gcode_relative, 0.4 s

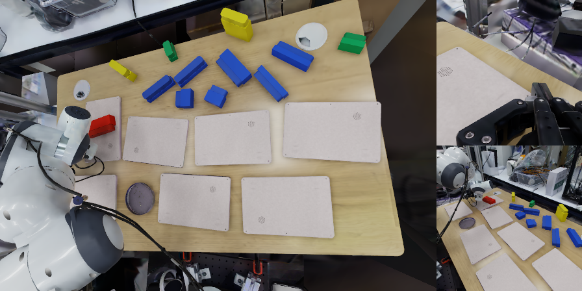R 389 637 56, -59 68 -43, 73 68 7, 2. Camera 459 -199 700, 9 28 -95, 7 -96 -28

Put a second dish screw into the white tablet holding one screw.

G91 G1 X-13.1 Y8.3 Z-9.0 A0.0 B0.0 C0.0 S0.0
